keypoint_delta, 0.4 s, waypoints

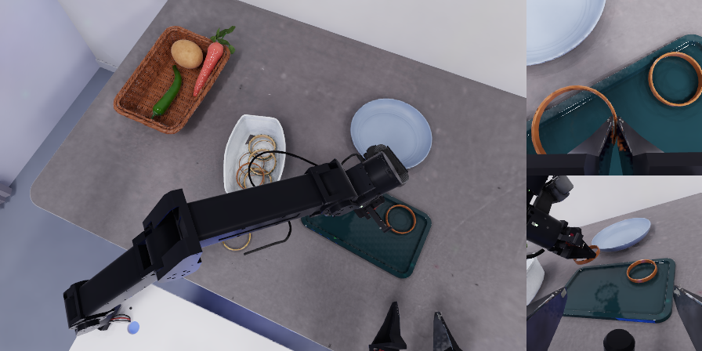R 262 646 -5, 13 18 97, 93 32 -18, 88. L 220 708 231, 48 84 25, 51 -3 -86, 3. Camera 784, 0 93 36, 100 0 0

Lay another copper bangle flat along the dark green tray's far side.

L538537478494502504498502496
